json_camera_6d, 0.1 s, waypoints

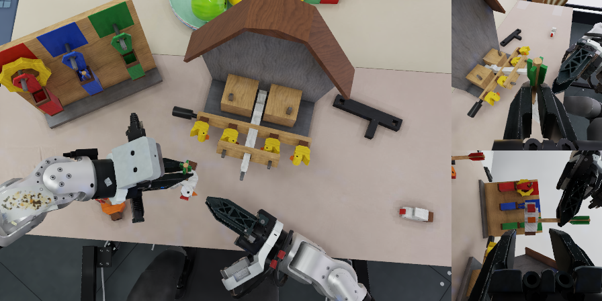R -19 80 642, -84 -53 7, 8 -24 -97, 37. L -57 30 598, 85 -5 53, 20 95 -24, 6. Camera 820, 0 -24 -97
{"right": {"position": [-0.019, 0.080, 0.642], "rotation": [-0.531, 0.811, -0.247, 0.078, -0.244, -0.967], "gripper": 0.037}, "left": {"position": [-0.057, 0.030, 0.598], "rotation": [0.488, -0.309, -0.816, 0.203, 0.950, -0.238], "gripper": 0.006}}

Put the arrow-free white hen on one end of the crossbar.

{"right": {"position": [-0.030, 0.074, 0.644], "rotation": [-0.530, 0.811, -0.248, 0.080, -0.244, -0.967], "gripper": 0.038}, "left": {"position": [-0.057, 0.029, 0.598], "rotation": [0.488, -0.310, -0.816, 0.204, 0.950, -0.238], "gripper": 0.000}}
